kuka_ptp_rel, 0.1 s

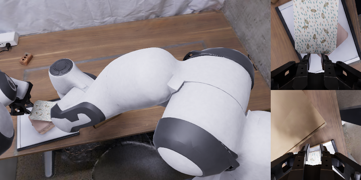R joints 44 22 3 -119 2 145 108, 410 188 109, 1 7 -100, -95 31 2, 24. L joints 9 12 11 -135 -9 145 90, 478 411 108, -1 -6 -100, -95 31 -1, 24. Camera 32 27 897, 48 -10 -87, -21 -98 0

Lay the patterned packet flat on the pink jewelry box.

R: PTP_REL {A1 0.74, A2 1.40, A3 0.08, A4 2.29, A5 -0.31, A6 -0.86, A7 1.02}
L: PTP_REL {A1 0.99, A2 0.67, A3 0.42, A4 0.98, A5 -0.16, A6 -0.48, A7 1.42}
L: GRIP(24.4)
